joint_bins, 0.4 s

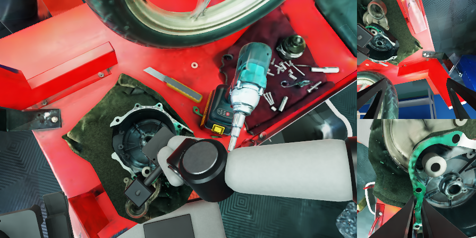R joints -76 21 -102 -97 5 32 -46, 352 -13 84, 0 -1 -100, 80 60 -1, 10. L joints 51 100 100 -141 17 -49 -88, 305 192 304, 32 1 -95, -1 100 1, 89. Camera 309 32 651, 22 -14 -96, -20 -98 10

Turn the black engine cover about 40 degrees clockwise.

130 126 130 127 132 137 129 0 128 128 128 128 128 128 128 253
